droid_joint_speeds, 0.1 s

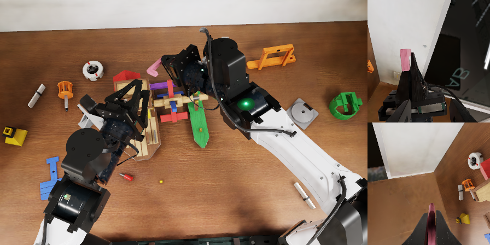R joints 32 93 78 -5 -16 85, 410 54 323, 62 70 -35, -24 -25 -94, 6. L joints -24 50 43 3 0 -106, 315 108 363, 91 -40 -8, 18 22 96, 34. Camera 19 32 914, 37 -2 -93, -4 -100 0

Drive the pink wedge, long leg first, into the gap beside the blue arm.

[0.00, 0.01, -0.03, 0.21, -0.04, 0.02, 1.00, 0.06, 0.05, 0.21, -0.28, 0.15, 0.02, 0.63]
